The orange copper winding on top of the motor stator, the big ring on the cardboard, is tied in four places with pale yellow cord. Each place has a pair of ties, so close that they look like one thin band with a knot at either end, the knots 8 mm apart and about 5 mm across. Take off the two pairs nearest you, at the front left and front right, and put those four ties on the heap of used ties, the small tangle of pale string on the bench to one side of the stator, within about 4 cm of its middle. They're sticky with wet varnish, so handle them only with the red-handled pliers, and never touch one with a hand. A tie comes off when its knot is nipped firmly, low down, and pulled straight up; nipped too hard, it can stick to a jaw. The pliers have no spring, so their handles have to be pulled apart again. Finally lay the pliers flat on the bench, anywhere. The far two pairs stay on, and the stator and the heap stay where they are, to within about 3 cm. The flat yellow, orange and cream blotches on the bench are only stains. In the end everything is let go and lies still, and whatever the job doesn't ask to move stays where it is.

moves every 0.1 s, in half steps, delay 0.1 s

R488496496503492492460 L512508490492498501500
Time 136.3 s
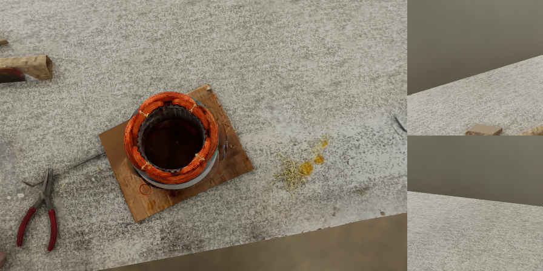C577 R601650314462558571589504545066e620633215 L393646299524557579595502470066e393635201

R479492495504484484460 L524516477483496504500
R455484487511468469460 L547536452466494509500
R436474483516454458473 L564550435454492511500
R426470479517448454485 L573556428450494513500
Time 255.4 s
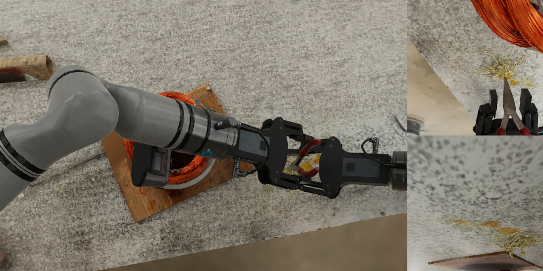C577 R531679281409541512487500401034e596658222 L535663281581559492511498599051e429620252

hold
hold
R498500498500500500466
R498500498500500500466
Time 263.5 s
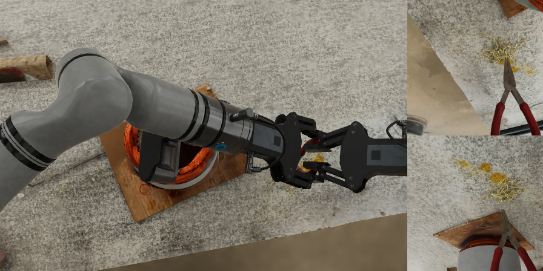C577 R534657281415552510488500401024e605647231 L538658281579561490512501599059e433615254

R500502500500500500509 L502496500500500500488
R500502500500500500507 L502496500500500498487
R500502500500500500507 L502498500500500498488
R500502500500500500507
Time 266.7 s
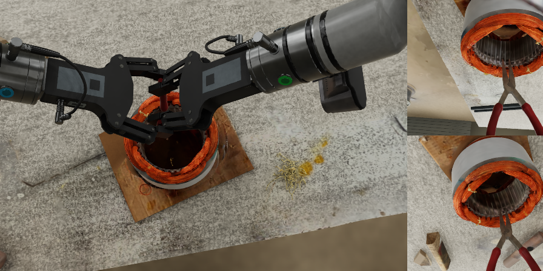C577 R484635292422562492501489401032e573616265 L488635293587549496498511599065e412607245

R496502497500500500507
R496502497500500500507
R496500499500500500507
R498500500498500500507
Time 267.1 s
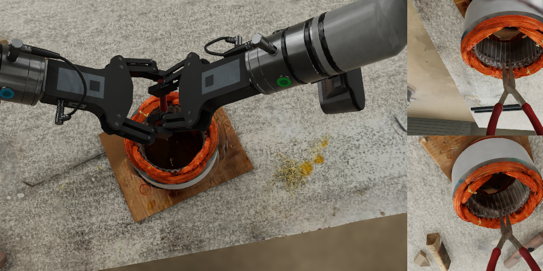C577 R484636292422563492501489401032e573616265 L488635293587549496498511599065e412607245

R498500500498498500507
R496500497500500500507
R496500497500500500507
R498500498500500502507
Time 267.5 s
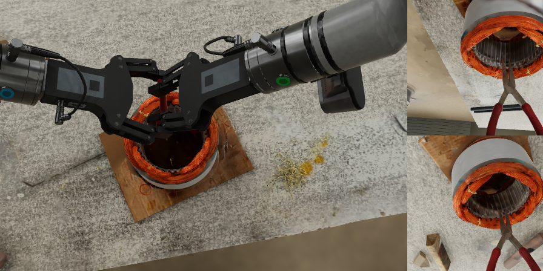C577 R484636292423563492501489401032e573616265 L488635293587549496498511599065e412607245

R498500498500500502507
R496500497500500500507
R496500497500498500507
R498500498500498500507
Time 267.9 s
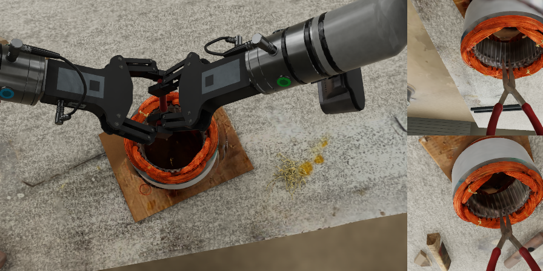C577 R484636292422563492501489401032e573616265 L488635293587549496498511599065e412607245

R498500498500500500507
R498500498498500500507
R498500498500500500507
R498500498500500500507
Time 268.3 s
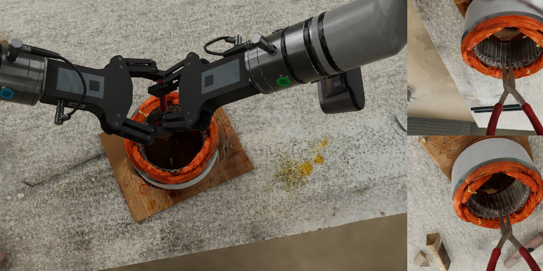C577 R484636292423563492501489401032e573616265 L488635293587549496498511599065e412607245

R496514497500498500507 L500512498
R497526495500498500507 L501524496
R497546492498500500507 L499544492
R497560492498500500507 L499558490
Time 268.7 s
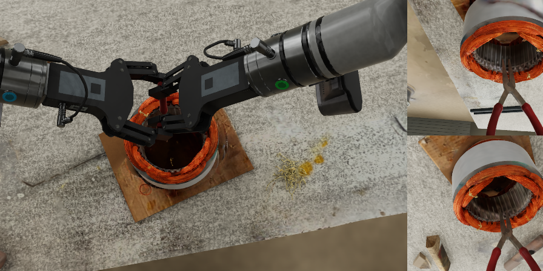C577 R484639292422563492501489401032e573619265 L488638292587549496498511599065e411609244

R495566491498500500507 L499564490
R497566490498500500507 L499562490
R497560490498500500507 L499558490
R497556492498500500507 L499554490
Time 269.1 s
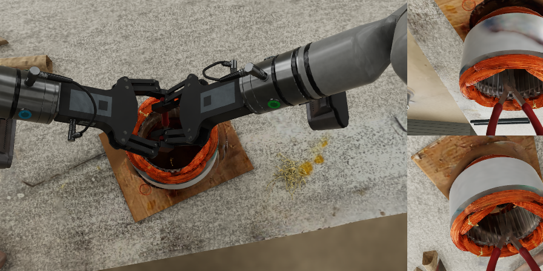C577 R484651290422563492501489401032e575627262 L488650291587549496498511599065e410616242

R497546492498500500507 L499544492
R497538492498500500507 L501536492
R499526496500500500507 L501522494
R499518496500500500507 L501514496
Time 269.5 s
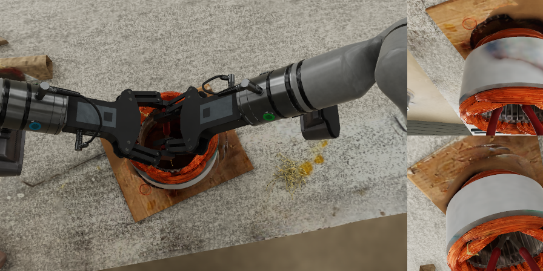C577 R483659289422563492501489401032e575633260 L488658290587549496498511599065e409620241

R498510498500500500507 L501506496
R498506498498500498507 L501504496
R498504498498500498507
R498502498500500500507
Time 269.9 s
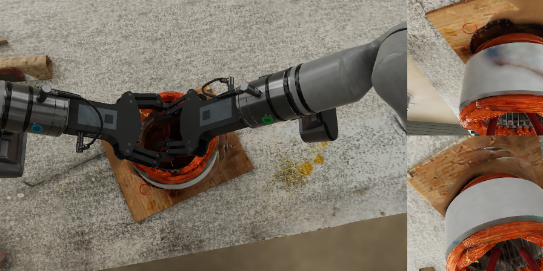C577 R483660289423563492501489401032e575634259 L487660290587549496498511599065e409621240

R500502498500500500507
R500502498500500500507
R498502498498498500507
R498502498498498500507
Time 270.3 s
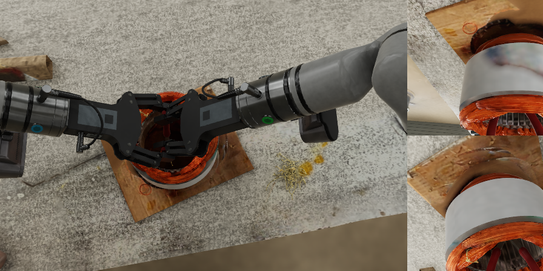C577 R483660289423563492501489401032e576634259 L487660290587549496498511599065e409621240

R498502498500500500507
R498502498500500500507
R498502498500500500507
R498502498500500500507
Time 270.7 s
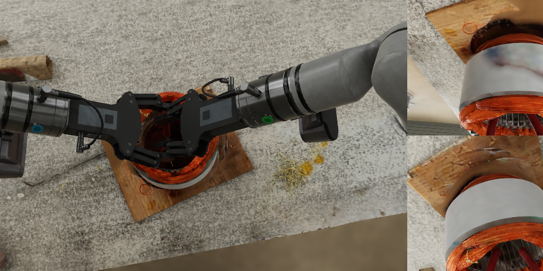C577 R483660289423563492501489401032e575634259 L487660290587549496498511599065e409621240

R498502498500500500507
R498502498500500500507
R498502498500500500507
R498502500500500500507
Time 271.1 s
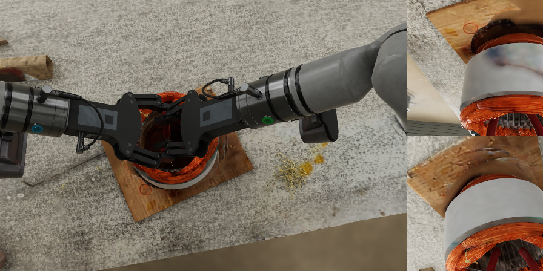C577 R483660289422563492501489401032e576634259 L488660290587549496498511599065e409621240

R498502500500498500507
R498502500500498500507
R498502498500500500507
R498502498500500500507
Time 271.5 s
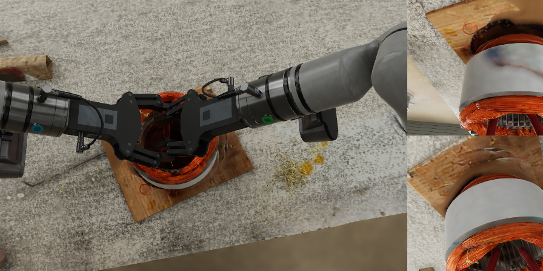C577 R483660289422563492501489401032e575634259 L487660290587549496498511599065e409621240

R498502500500500500507
R498502500500500500507
R498502500500500500507
R500504498500500500507 L502502498
R503508496500500500507 L505504497
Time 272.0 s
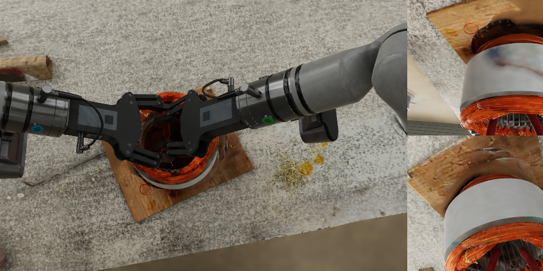C577 R483660289422563492501489401032e576634259 L488660290587549496498511599065e409621240

R503510496498500500507 L505508497
R500512498498500500507 L502510498
R498512498500500500507 L502510500
R498512500500500500507 L500510500
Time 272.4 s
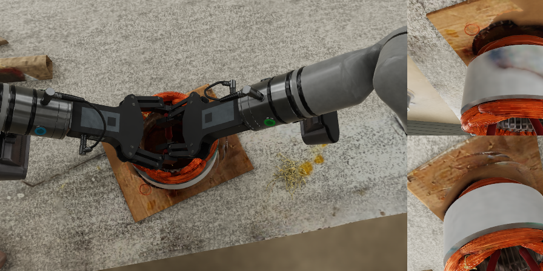C577 R484662289422563492501489401032e576635258 L488661289587549496498511599065e409622240

R498508500500500500507 L500506500
R498504498500500500507
R498502498500500500507
R498502500498500500507
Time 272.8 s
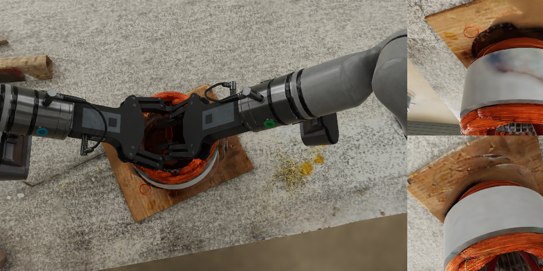C577 R484662289422563492501489401032e576636258 L488662289587549496498511599065e409622240

R498502500498500500507
R498502498500500500507
R498502498500500500507
R498502500500500500507
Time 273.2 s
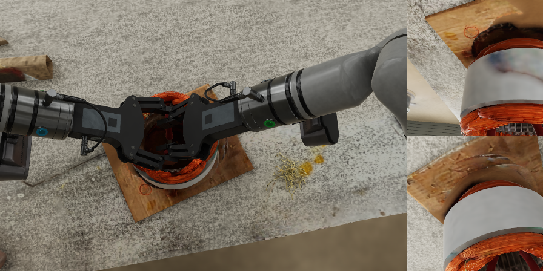C577 R484662289422563492501489401032e576636258 L488662289587549496499511599065e409622240

R498502500500500500507
R498502500500500500507
R498502500500498500507
R498502500500498500507
R498502498500500500507
